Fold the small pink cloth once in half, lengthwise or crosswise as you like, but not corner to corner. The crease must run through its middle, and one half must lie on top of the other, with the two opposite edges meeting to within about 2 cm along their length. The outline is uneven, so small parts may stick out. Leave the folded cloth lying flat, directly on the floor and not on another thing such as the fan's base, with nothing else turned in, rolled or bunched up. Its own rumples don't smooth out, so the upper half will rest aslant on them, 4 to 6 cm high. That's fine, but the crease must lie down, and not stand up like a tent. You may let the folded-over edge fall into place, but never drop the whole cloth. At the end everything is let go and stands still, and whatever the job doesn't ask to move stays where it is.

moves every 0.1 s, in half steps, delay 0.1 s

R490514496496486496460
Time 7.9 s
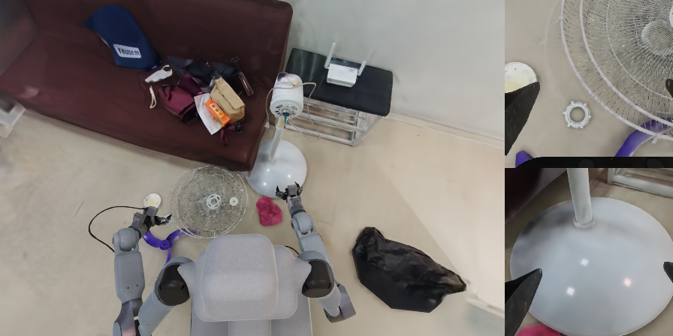C571 R545835342485559580598498519102e585777197 L378836303520582553594499467102e393759178

R480526491492470490460
R479534489489464486460
R477534489489464488460
R478534491489466488470e569474563
R480536491489466486483e567472571
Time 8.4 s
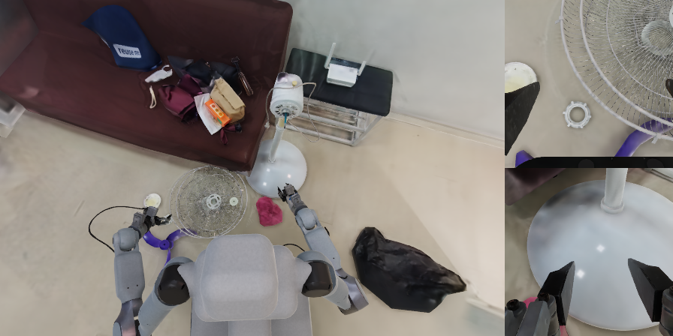C571 R540841340470566569589493545042e597774206 L378836303520582553594499467102e393759178

R475536489489464488495
R475536489489464488500
R480536491489464486500
R480534491489464488500
R482534491489466488500
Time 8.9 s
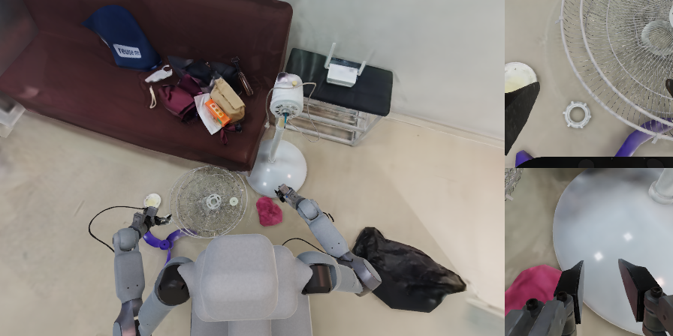C571 R534848337459575552571491569032e608769222 L378836303520582553594499467102e393759178

R482536491489466486500
R480536491489464486500e512486580
R482534493489464488500e506488578
R484534493489466488500
R482534493489466488500
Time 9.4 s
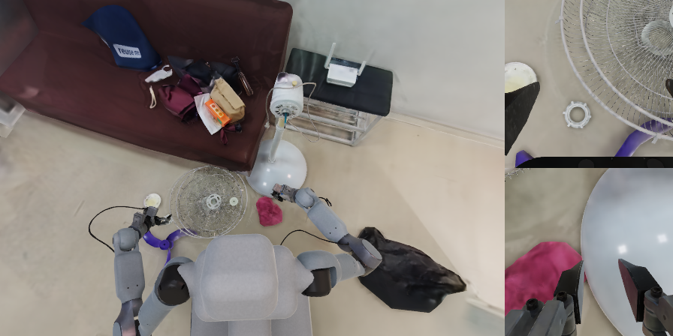C571 R527857334453584528541493591032e611766242 L378836303520582553594499467102e393759178

R478534491489466488500
R480534493491466488500
R480534491489464488500
R480536491489464488500
R484532495491468488500
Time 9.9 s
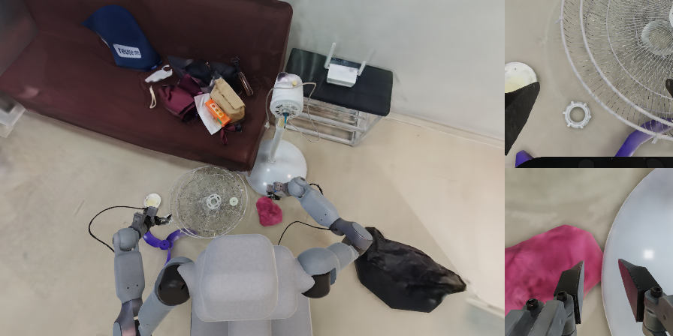C571 R521866331457590505509499600032e606767259 L378836303520582553594499467102e393759178

R488528495492474490500
R490522496494480492500
R496514498496490494500
R496512496496490496500
R496512496496488496500
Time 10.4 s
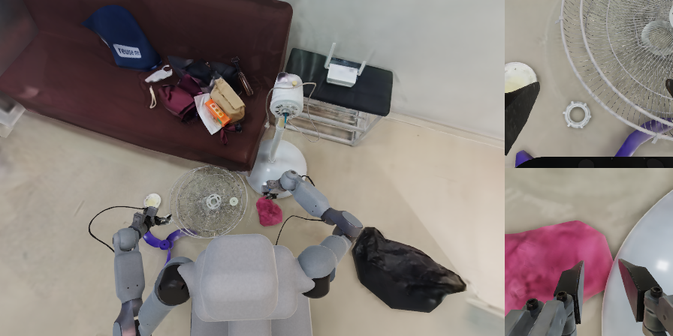C571 R518871329463593492491505599032e598768270 L378836303520582553594499467102e393759178

R494512498498488496500
R494514498498488494500
R494514494496486494500
R494510496496490496500
R500506500
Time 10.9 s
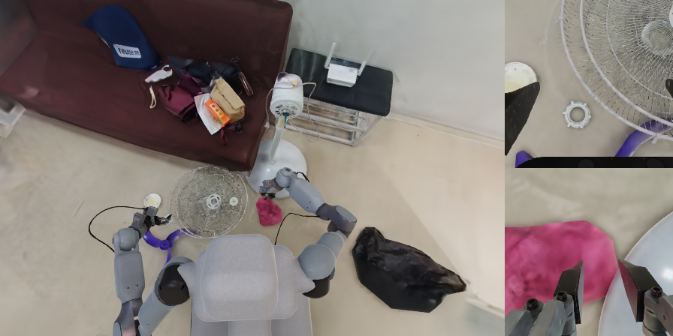C571 R516873328467593486480508598032e594768275 L378836303520582553594499467102e393759178

R502504500
hold
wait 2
R496520500504498492500
R490540502507498486500
R482548499509498484500
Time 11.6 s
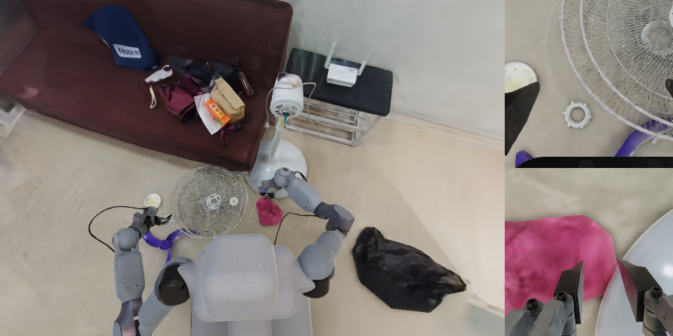C571 R515877329472595486479508597032e591769277 L378836303520582553594499467102e393759178

R488550501507500484500
R492544498504500490500
R500538496
R506528498
R504522498
